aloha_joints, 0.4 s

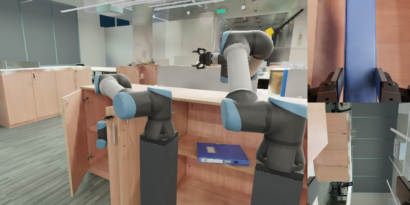R joints -162 -39 66 -207 -22 -90, 622 334 663, 7 100 0, 0 0 100, 85. L joints -120 -6 70 -64 -235 90, 402 937 63, 90 43 0, 0 0 100, 35. Camera -803 -215 678, 83 51 -22, 53 -85 0
[-2.093, -0.106, 1.219, -1.114, -4.099, 1.569, 0.41, -2.830, -0.683, 1.152, -3.617, -0.388, -1.566, 1.00]

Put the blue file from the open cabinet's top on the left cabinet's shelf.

[-2.098, -0.076, 1.190, -1.115, -4.105, 1.568, 0.00, -2.830, -0.683, 1.152, -3.617, -0.388, -1.566, 1.00]
